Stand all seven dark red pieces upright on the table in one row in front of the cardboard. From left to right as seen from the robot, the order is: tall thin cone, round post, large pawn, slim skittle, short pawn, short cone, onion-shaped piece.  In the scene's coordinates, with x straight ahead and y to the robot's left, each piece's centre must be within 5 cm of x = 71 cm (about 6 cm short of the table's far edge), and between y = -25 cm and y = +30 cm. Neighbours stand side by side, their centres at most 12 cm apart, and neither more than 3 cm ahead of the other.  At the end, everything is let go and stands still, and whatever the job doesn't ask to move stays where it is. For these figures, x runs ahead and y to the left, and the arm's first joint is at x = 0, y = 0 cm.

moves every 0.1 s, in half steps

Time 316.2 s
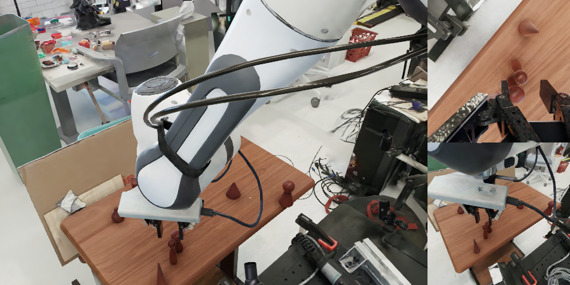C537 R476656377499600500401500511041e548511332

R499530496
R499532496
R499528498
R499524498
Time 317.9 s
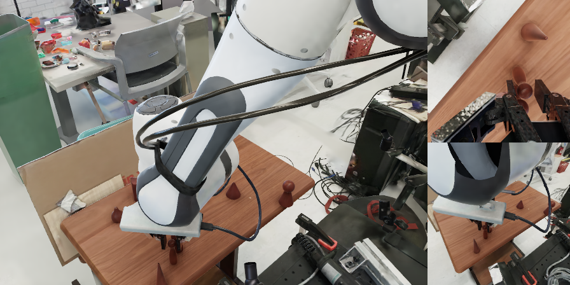C537 R476664376500600499401500511029e543514334

R500500500500500500471
R500500500500500500481
R500500500500500500483
R500500500500500500483
R500488494500500500483
R500476487
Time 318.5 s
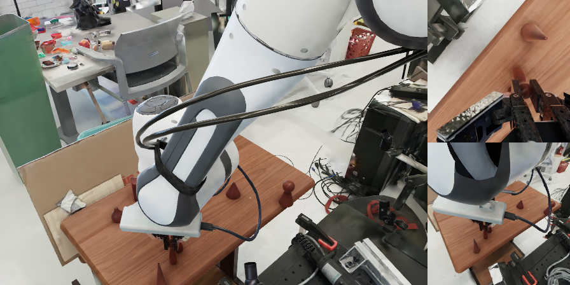C537 R475664376500600499401500511017e543514334

R500444487
R502414489
R506370493
R512340498
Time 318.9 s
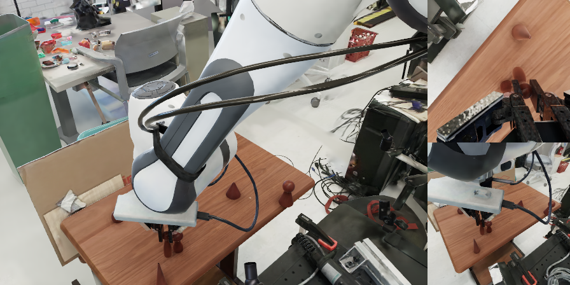C537 R473654376498600499401498510017e548511332

R516368526500496496490
R521410552502492493490
R525458572502486493490
R523490585501478491490
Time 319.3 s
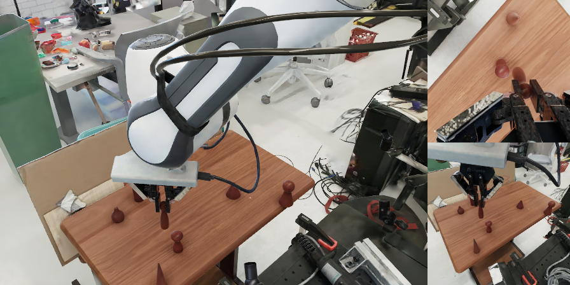C537 R473640383496600499400497505017e556507331

R519506591501474491490
R513514591501470491490
R508518591499468492490
R505522588499466492490
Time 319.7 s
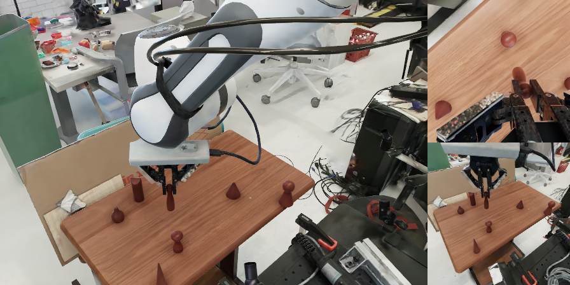C537 R474641395497600500400497492017e554509335

R502524587498464494490
R500526585498464494490
R497528584498464494490
R497530584498462494490
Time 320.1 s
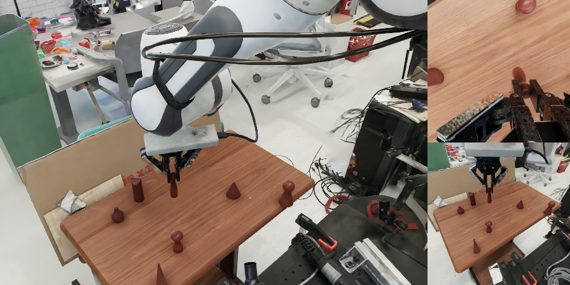C537 R475646410498600501404498471017e548515342

R494530581496462495490
R494530581496464495490
R493528584496466495490
R493528584496466495490
